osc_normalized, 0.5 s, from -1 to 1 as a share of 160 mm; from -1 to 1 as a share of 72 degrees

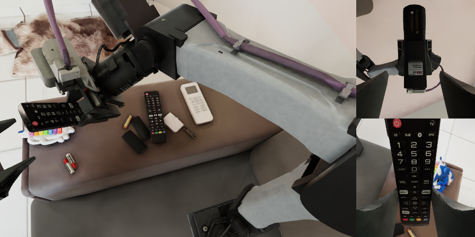R 267 73 219, -17 87 -46, 94 28 19, 44. L 237 173 200, 34 -92 -17, 93 31 19, 72. Camera 55 1 586, 38 -26 -89, -29 -95 16

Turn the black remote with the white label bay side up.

[-0.003, 0.003, 0.004, 0.002, 0.000, 0.002, 1.00, -0.001, -0.025, 0.015, 0.001, 0.000, -0.002, -0.65]
